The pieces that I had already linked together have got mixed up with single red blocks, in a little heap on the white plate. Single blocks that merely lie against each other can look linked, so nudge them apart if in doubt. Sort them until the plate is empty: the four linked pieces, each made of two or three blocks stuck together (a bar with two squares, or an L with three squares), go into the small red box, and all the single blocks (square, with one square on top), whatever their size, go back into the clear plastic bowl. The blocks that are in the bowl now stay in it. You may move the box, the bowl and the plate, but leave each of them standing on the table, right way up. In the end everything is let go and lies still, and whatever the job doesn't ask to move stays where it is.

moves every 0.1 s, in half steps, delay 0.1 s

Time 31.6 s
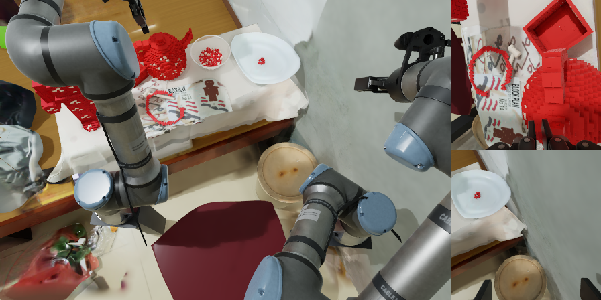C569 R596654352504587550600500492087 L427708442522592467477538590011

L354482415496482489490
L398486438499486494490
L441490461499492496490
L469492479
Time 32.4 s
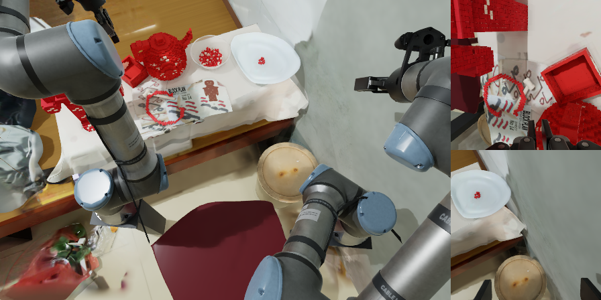C569 R596654352504587550600500492087 L409706432528590467472541587011

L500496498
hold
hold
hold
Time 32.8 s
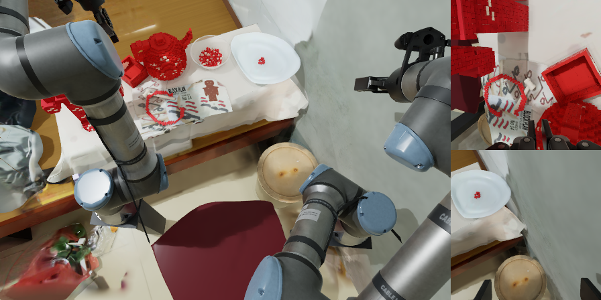C569 R596654352504587550600500492087 L409705431528590467472540587011

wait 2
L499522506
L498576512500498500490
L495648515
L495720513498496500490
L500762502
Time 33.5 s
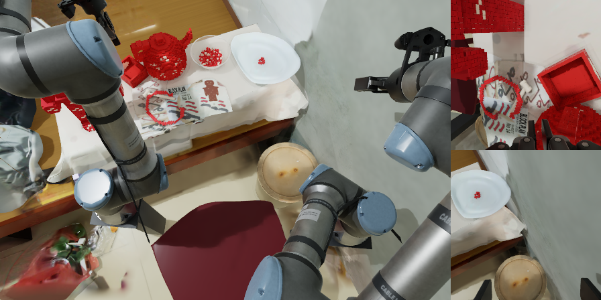C569 R596654352504587550600500492087 L408716433528590468471540587011

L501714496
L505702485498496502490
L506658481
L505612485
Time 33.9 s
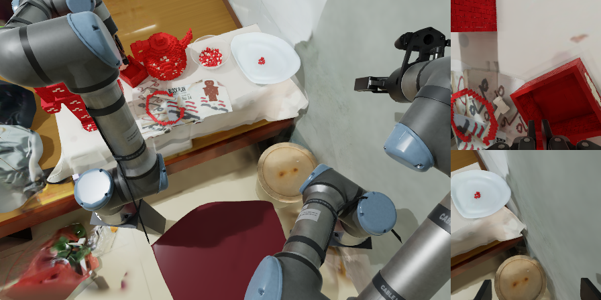C569 R596654352504587550600500492087 L409742432528590467470541586011

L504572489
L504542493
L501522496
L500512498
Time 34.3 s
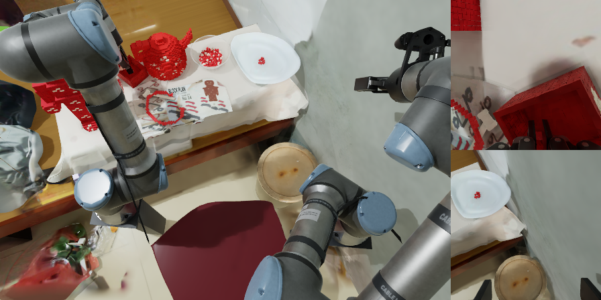C569 R596654352504587550600500492087 L409751431528590467469541586011

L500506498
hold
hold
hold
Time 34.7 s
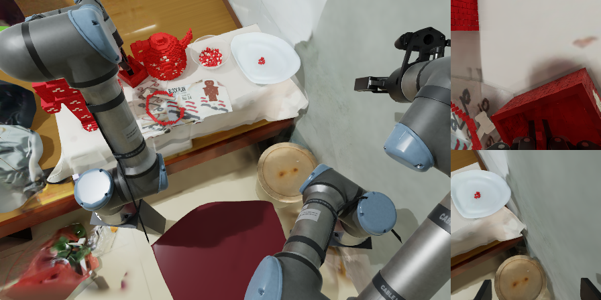C569 R596654352504587550600500492087 L409752431528590467469541586011

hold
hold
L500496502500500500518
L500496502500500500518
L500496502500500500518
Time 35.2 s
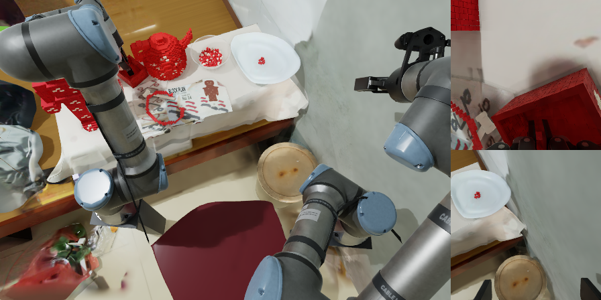C569 R596654352504587550600500492087 L409752431528590467469541586011

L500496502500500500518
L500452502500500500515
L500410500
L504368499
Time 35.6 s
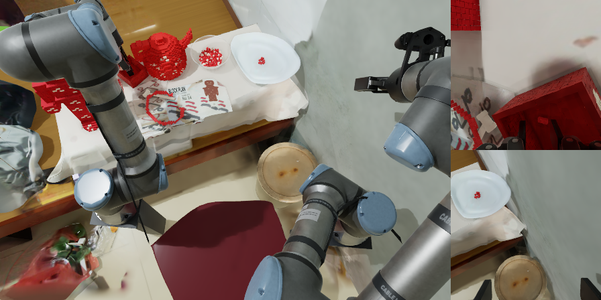C569 R596654352504587550600500492087 L409749431528590467469541586028

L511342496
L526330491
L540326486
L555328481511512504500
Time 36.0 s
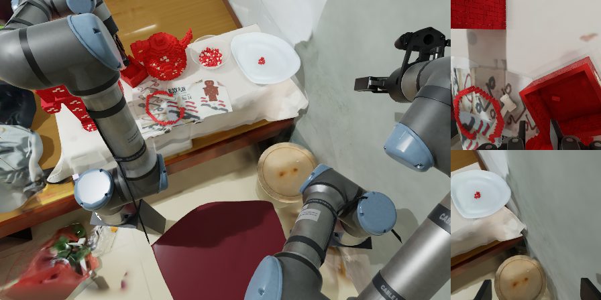C569 R596654352504587550600500492087 L411730430528590467469541586028

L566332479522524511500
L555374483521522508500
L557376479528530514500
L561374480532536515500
